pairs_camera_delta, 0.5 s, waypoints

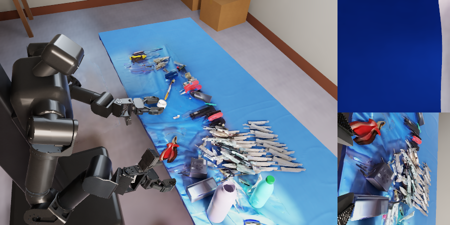R 4 244 1068, 65 3 76, 59 62 -52, 82. L -42 -44 1449, 92 -8 39, -33 -70 64, 50. Camera 1064, 1 -68 -74

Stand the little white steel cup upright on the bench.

L: position x=+1 y=+0 z=+0 rotation rx=+0.1 ry=+0.0 rz=-0.2 grip=+18
